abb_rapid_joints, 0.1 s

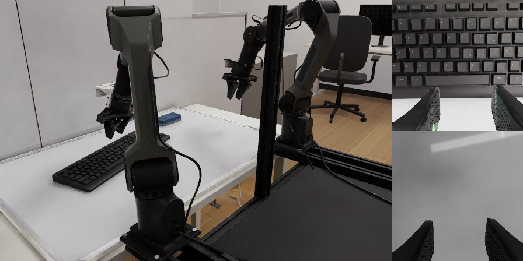R joints -12 71 -43 14 52 -8, 242 -318 160, 25 13 -96, -17 -97 -18, 39. L joints -35 100 -66 23 49 -64, 344 149 128, 32 10 -94, 26 -97 -2, 39. Camera -427 667 480, 61 -70 -36, -75 -66 0
T_ROB_R: MoveAbsJ [-11.6,70.8,-42.6,13.6,52.4,-8.2], vmax, fine, tool0;
T_ROB_R: g_MoveTo 39.4;
T_ROB_L: MoveAbsJ [-35.0,99.7,-66.3,23.5,49.4,-63.8], vmax, fine, tool0;
T_ROB_L: g_MoveTo 39.3;

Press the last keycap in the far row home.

Stop;
